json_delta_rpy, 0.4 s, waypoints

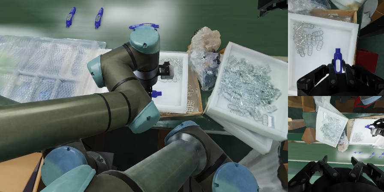R 371 -286 441, 48 -2 -88, 0 100 -2, 88. L 311 28 97, 0 0 -100, -99 -13 0, 31. Camera -10 -23 761, 42 9 -90, 10 -99 -5

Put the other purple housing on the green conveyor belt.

{"left": {"position": {"x": 105.3, "y": -0.1, "z": 44.3}, "rotation": {"roll": -0.1, "pitch": -0.1, "yaw": 0.1}, "grip": 0.01}}
